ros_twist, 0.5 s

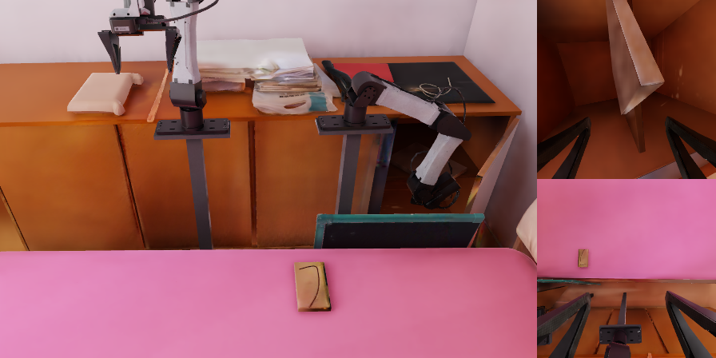R 274 -273 504, 46 1 -89, -1 -100 -1, 98. L -174 551 -138, -95 18 -25, 23 -11 -97, 98. Camera 1131 -75 855, -80 4 -59, 5 100 0

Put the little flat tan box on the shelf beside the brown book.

right_twist: {linear: {x: 0.000, y: 0.000, z: 0.000}, angular: {x: 0.00, y: 0.00, z: 0.00}}
right_gripper: {position: 0.098}
left_twist: {linear: {x: 0.132, y: -0.081, z: 0.107}, angular: {x: 0.05, y: -0.96, z: -0.06}}
left_gripper: {position: 0.098}
